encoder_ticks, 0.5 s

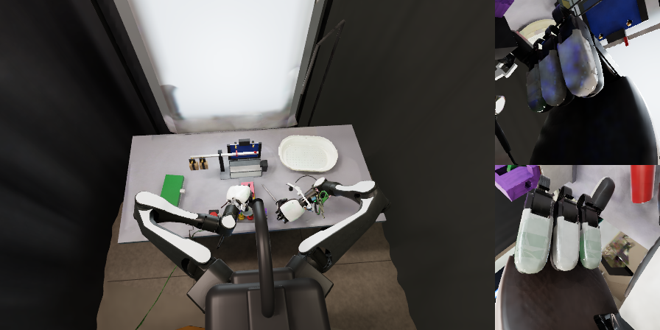R joints -53 -53 66 -93 68 -67, 287 -170 30, 11 6 -99, 52 -85 0, 40, tips 32 102 74, 36 40 80, 25 72 2, 41 69 -11, 56 66 -23. L joints 27 -69 13 93 80 -60, 266 -3 149, -2 -77 -64, 100 -4 1, 18, tips 29 -95 72, 31 -54 78, 11 -76 7, 25 -76 -5, 40 -76 -18. Camera -139 41 1219, 50 -3 -87, -5 -100 1
1448,1443,2794,995,2819,1284,40,32,102,74,36,40,80,25,72,2,41,69,-11,56,66,-23,2358,1261,2194,3104,2958,1366,18,29,-95,72,31,-54,78,11,-76,7,25,-76,-5,40,-76,-18

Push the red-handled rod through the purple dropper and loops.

1426,1398,2834,1004,2817,1261,0,33,90,71,37,50,76,25,72,2,41,69,-11,56,66,-23,2378,1253,2202,3122,2959,1357,0,29,-95,72,31,-54,78,11,-76,7,25,-76,-5,40,-76,-18
